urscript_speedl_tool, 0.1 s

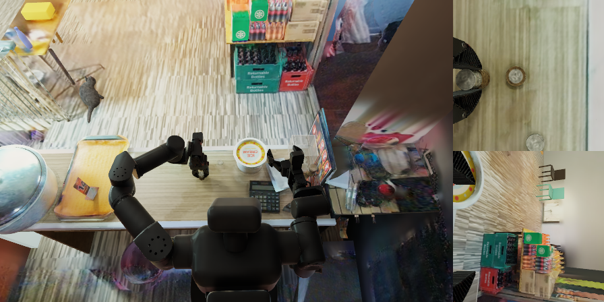R 232 1066 656, -16 28 95, 99 0 17, 105. L -146 1235 603, 1 100 0, 100 -1 4, 26. Camera 1274, -1 86 51, 100 2 0

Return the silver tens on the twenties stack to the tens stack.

speedl(in_tool([0.000, 0.000, 0.000, 0.00, 0.00, 0.00]), a=5) # right
rq_move(0) # right
speedl(in_tool([0.011, 0.012, -0.024, 0.07, 0.00, -0.01]), a=5) # left
rq_move(223) # left
